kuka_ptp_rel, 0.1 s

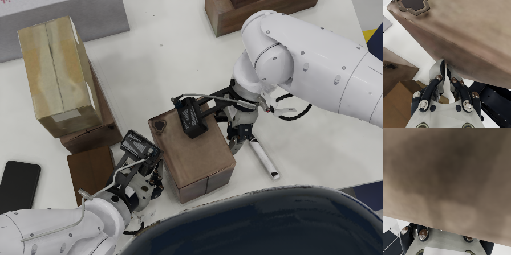R joints -6 -59 3 -69 -3 -52 71, 412 -109 127, -29 33 -90, 95 2 -30, 70. L joints -21 -66 60 -110 -16 22 27, 397 31 124, 51 -63 -59, -78 -63 0, 0. Camera 189 22 1045, 27 -8 -96, -27 -96 0

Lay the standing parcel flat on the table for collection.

R: PTP_REL {A1 -0.19, A2 2.36, A3 0.70, A4 -3.63, A5 -2.25, A6 1.74, A7 -1.88}
R: GRIP(69.6)
L: PTP_REL {A1 -0.64, A2 -0.07, A3 -0.22, A4 -0.55, A5 -0.28, A6 0.15, A7 -0.36}
